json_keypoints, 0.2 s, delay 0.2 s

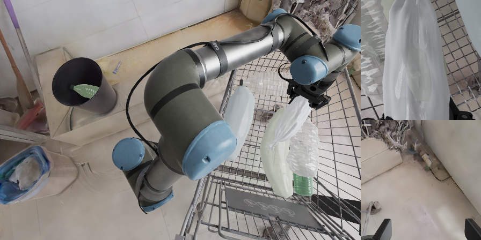R 373 -529 845, 48 0 -88, 3 -100 1, 88. L 328 -83 549, -29 3 -96, 42 90 -10, 51. Camera -16 198 1360, 23 17 -96, 24 -96 -11
{"right": {"points": [315.3, -529.6, 950.4, 371.0, -475.6, 844.2, 374.0, -583.1, 845.6]}, "left": {"points": [362.3, -86.3, 664.0, 343.0, -51.1, 545.4, 313.3, -115.3, 552.5]}}

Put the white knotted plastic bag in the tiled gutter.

{"left": {"points": [362.6, -83.7, 665.4, 335.7, -66.7, 548.8, 323.1, -93.6, 551.6]}}
